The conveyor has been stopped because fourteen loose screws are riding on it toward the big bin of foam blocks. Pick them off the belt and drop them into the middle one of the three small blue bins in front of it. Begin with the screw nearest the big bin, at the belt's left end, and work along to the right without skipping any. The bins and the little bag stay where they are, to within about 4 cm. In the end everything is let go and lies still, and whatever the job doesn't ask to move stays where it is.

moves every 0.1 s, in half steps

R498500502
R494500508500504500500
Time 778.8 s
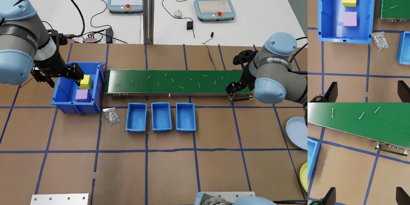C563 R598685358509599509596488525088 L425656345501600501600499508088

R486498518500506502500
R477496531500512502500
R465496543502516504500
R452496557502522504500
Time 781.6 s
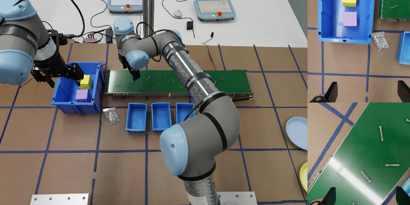C563 R473715399501600501558500418088 L425656345501600501600499508088

R367556462498530502500
R389548467498526502500
R413538472498520500500
R437528478498514500500
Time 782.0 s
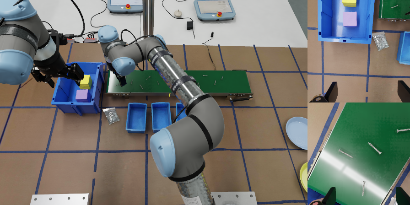C563 R459721395500600500548500412088 L425656345501600501600499508088

R460518487500510500500
R476510491
R488506496
R494502500
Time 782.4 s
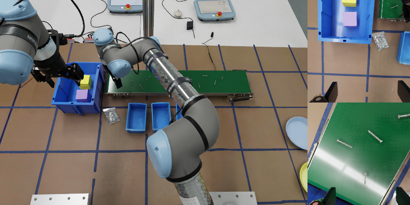C563 R455723394500600500546500411088 L425656345501600501600499508088

hold
hold
hold
R500506500500502500460
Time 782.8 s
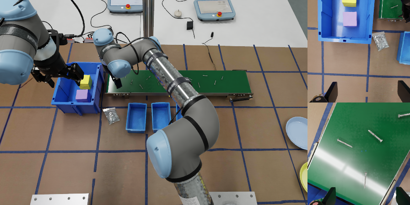C563 R455723394500600500545500411088 L425656345501600501600499508088

R502510500500504500460
R502514500500506500460
R504518500500506500490
R504518500500506500460
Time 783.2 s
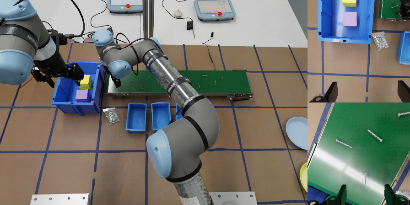C563 R455724394500600500544500410053 L425656345501600501600499508088

R504518500500506500460
R504516500500506500467
R506514500498506500467
R506514502498506500479
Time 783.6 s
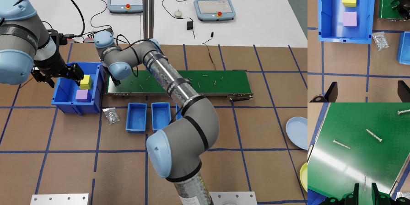C563 R456726394500600500542500409019 L425656345501600501600499508088

R506512502498506500492
R504512500
R504510500
R504508500
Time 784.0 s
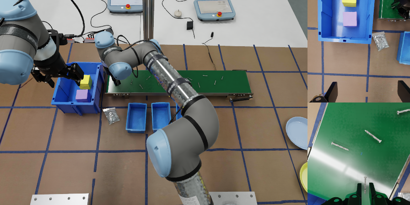C563 R456727394500600500540500408014 L425656345501600501600499508088

R502508500
R502508500
R502510500
R502510500
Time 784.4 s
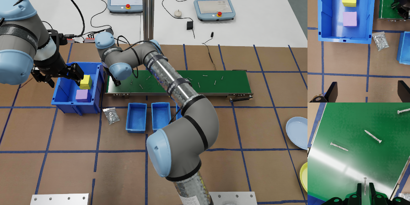C563 R456728394500600500540500408014 L425656345501600501600499508088

R502510500
R502510500
R502510500
R502510500
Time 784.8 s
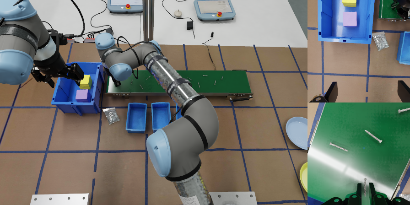C563 R456729394500600500540500408014 L425656345501600501600499508088

R502508500
R502506500
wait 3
R502504500
R502504500
R502504500
R502504500
R502504500
R502504500
R502504500
R502504500
R502504500
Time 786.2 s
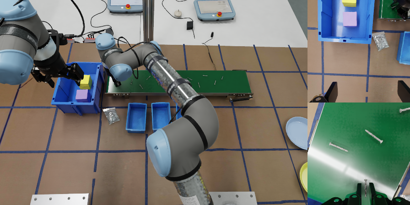C563 R456729394500600500539500408015 L425656345501600501600499508088

R502502500500500500486
R502498500500500500486
R502498498500500500486
hold
